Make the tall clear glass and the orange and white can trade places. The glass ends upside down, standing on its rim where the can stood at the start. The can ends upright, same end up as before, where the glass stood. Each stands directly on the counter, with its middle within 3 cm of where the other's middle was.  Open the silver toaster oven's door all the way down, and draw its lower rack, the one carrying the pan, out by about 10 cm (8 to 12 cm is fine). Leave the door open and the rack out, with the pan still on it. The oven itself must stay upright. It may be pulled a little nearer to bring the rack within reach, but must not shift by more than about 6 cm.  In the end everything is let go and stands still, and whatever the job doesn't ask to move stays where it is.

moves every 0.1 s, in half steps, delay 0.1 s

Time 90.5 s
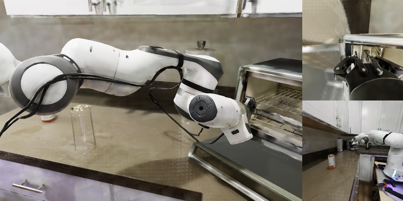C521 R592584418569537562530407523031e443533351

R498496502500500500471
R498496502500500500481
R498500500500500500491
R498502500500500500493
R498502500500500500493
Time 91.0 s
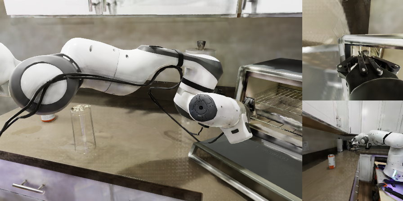C521 R592584419569537562530407522008e443533351

R498502500500500500493
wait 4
R477502486
R456502473
R437502460
R425502453
R422502449
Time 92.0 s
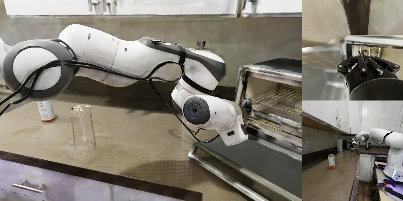C521 R587583415570536562529407522007e441522351

R425502451
R433502456
R452502467
R460502473
R466502476
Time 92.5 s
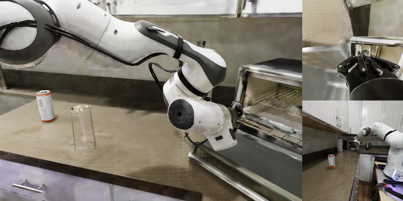C521 R577583410570537562529407522007e436507350

R473502480
R475502482
R479502483
R481502485
R481502485
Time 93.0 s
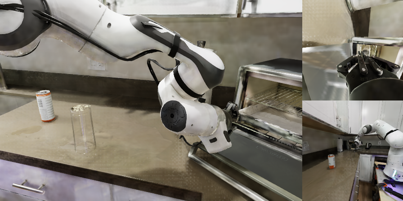C521 R572583406569537562530407523007e434501348

R485502489
R491502493
R498502494
hold
hold
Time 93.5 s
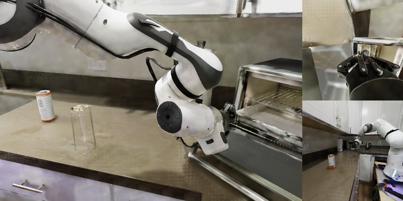C521 R570583405569538562530407523007e433499348

hold
hold
hold
R504502500
R504502500
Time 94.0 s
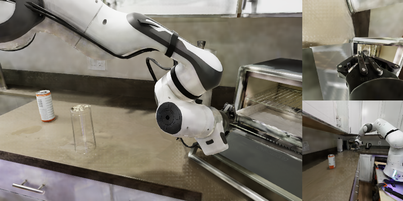C521 R570583405569537562530407522007e433499348

R504502500500500500529
R504502500500500500529
R504500500500500500528
R510496495500500500519
R513490489500502498509
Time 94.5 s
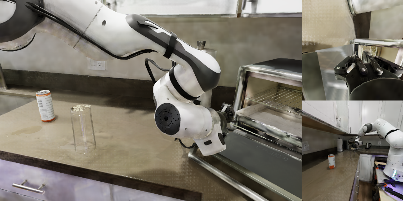C521 R569585406568538563530407523036e432499348

R513490489
R495482478
R476474470
R455454457
R436432446
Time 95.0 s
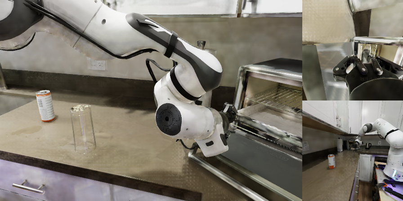C521 R569584403569538562530407523037e431497347

R420400439
R407378436
R419404455
R432438473
R447476488496494502500
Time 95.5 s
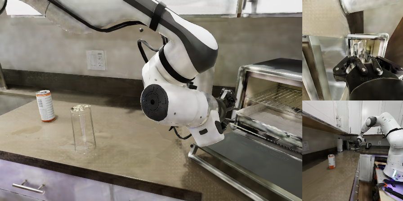C521 R561566393571535561530407520037e423483341

R462500497494494502500
R472506500494494500500
R478504501
R482498501
R488492501
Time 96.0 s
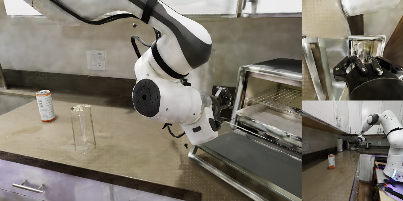C521 R558567392569538562531407522037e420480339

R494490500
R498494500
hold
hold
R502504502
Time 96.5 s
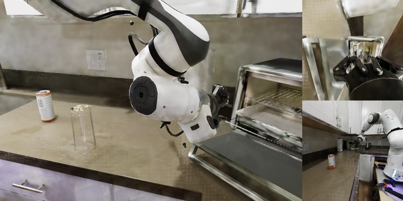C521 R556566392569537562529407523037e419479338

R504502502
R504502500
R504502500
R506502500
R506502500
R506502500
R506502500
R504502500
R504502500
R504502500
R504502502
R504500502
R504500502
R504500502
R504502500
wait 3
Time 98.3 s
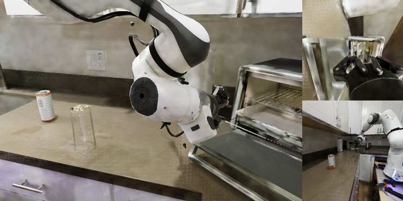C521 R556566392569537562529407523037e419479338

hold
hold
hold
hold
hold
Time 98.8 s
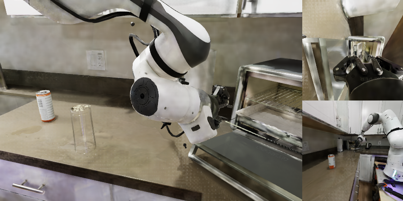C521 R557566392569537562529407523037e420479338

done
